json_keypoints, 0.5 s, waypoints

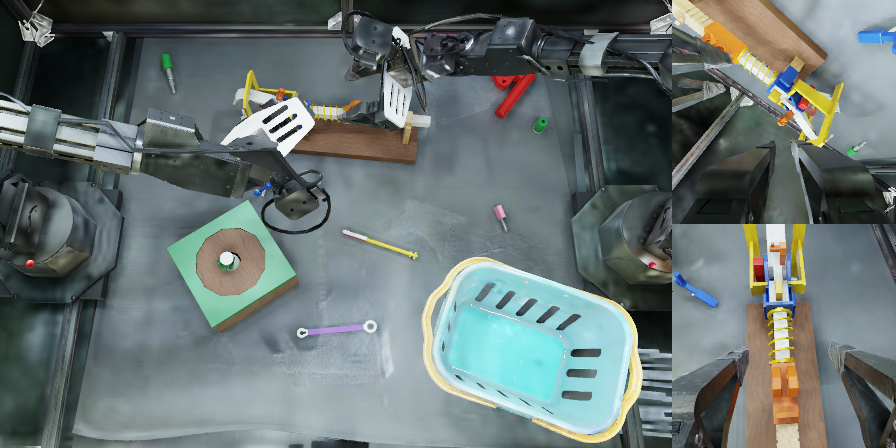R 215 -1 119, 9 77 -63, 99 -11 1, 61. L 150 104 174, 70 -7 -71, -37 82 -44, 12. Camera -248 -5 862, 32 2 -95, 2 -100 -2
{"right": {"points": [204.2, -93.8, 194.6, 174.6, 3.2, 118.7, 255.3, -5.5, 119.5]}, "left": {"points": [65.8, 112.6, 258.5, 144.5, 117.6, 166.6, 156.3, 91.2, 180.9]}}

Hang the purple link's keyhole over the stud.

{"right": {"points": [204.6, -111.9, 183.5, 173.6, -7.5, 118.5, 254.9, -14.5, 119.8]}, "left": {"points": [46.5, 95.8, 270.7, 109.0, 96.4, 165.3, 135.5, 64.6, 192.4]}}
